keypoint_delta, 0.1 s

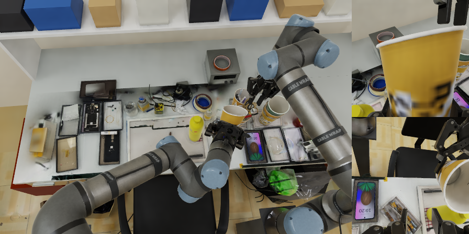R 300 870 462, -29 84 -46, -94 -33 1, 36. L 198 926 380, 29 61 74, 92 4 -39, 70. Camera 1220, 0 91 42, 100 0 0

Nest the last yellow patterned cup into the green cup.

R481474492476483478488478483 L500500500463499516537502484
